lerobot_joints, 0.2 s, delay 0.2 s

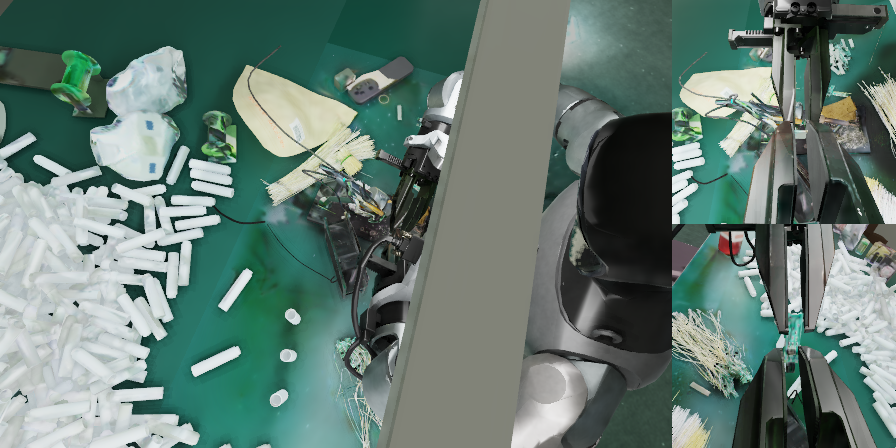R joints -46 -52 8 -42 47 35 48, 208 15 259, 5 97 -24, 95 3 32, 7. L joints -61 66 9 -46 -67 69 -48, 201 34 278, 20 -86 -48, -94 -3 -34, 7. Camera 224 182 705, 12 -30 -95, -93 -37 0
{"right_j1.pos": -45.8, "right_j2.pos": -52.1, "right_j3.pos": 7.6, "right_j4.pos": -41.6, "right_j5.pos": 47.4, "right_j6.pos": 34.5, "right_j7.pos": 48.1, "right_grip.pos": 8, "left_j1.pos": -61.5, "left_j2.pos": 66.5, "left_j3.pos": 8.7, "left_j4.pos": -45.6, "left_j5.pos": -67.5, "left_j6.pos": 69.5, "left_j7.pos": -47.5, "left_grip.pos": 9}

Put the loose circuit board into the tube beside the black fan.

{"right_j1.pos": -46.0, "right_j2.pos": -52.4, "right_j3.pos": 7.4, "right_j4.pos": -41.4, "right_j5.pos": 47.8, "right_j6.pos": 34.4, "right_j7.pos": 48.1, "right_grip.pos": 24, "left_j1.pos": -61.2, "left_j2.pos": 66.3, "left_j3.pos": 9.0, "left_j4.pos": -45.8, "left_j5.pos": -67.1, "left_j6.pos": 69.5, "left_j7.pos": -47.7, "left_grip.pos": 0}
